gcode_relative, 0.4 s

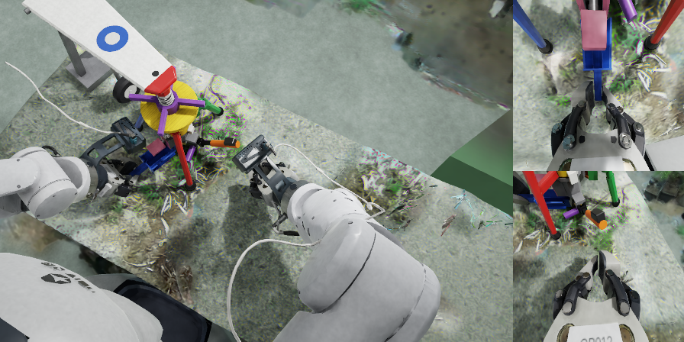R 465 -44 51, 27 77 -58, 94 -33 0, 0. L 341 174 22, 49 -16 -86, -32 -95 -1, 12. Camera 176 -213 956, 30 17 -94, 48 -88 0

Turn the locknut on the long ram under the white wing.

T2 G91 G1 X-0.1 Y0.2 Z-2.0 A0.0 B0.0 C0.0 S0.0
